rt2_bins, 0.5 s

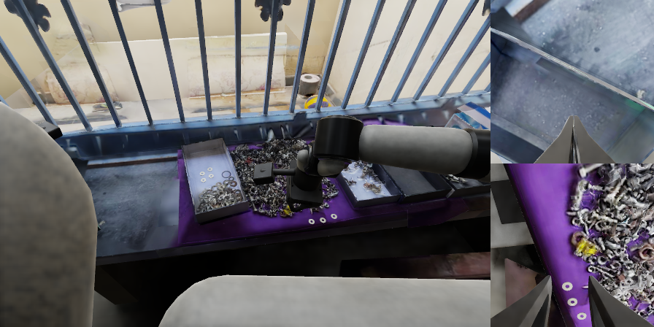R 391 -53 75, 6 9 -99, 99 -10 5, 31. L 405 512 116, 35 -5 -94, -43 -90 -11, 0. Base. Camera 62 61 549, 69 1 -72, 2 -100 1

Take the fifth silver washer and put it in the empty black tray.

0 122 92 106 112 136 125 166 140 159 123 169 130 116 255 128 128 128
